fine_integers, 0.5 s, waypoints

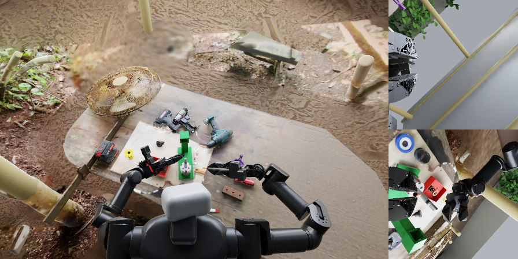R 389 -122 208, 21 91 -35, 80 5 60, 7. L 436 26 250, 9 -84 54, -69 33 64, 25. Camera -123 -17 1357, 55 -2 -83, 0 -100 2
38867,-12158,20844,-12116,-19709,-15236,710,43644,2616,25001,9854,-3038,7466,2495

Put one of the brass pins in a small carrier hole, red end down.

41515,-5555,24855,-11238,-15968,-18925,0,43621,2617,24990,9861,-3035,7470,2522
